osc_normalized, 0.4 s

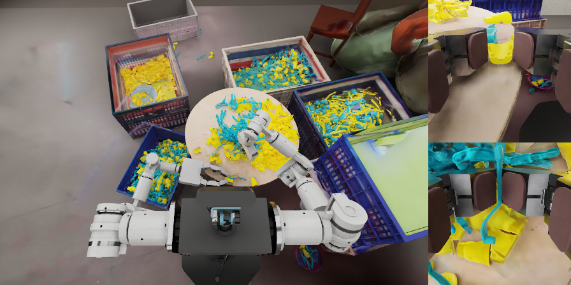R 512 -159 36, 26 -7 -96, -88 -43 -20, 13. L 339 -37 19, -14 -98 -17, -99 14 0, 28. Camera -102 27 1354, 46 1 -89, 0 -100 -1

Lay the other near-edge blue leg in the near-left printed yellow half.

[-0.005, -0.006, 0.118, -0.002, 0.003, 0.000, 0.75, 0.000, 0.000, 0.000, 0.000, 0.000, 0.000, 0.46]
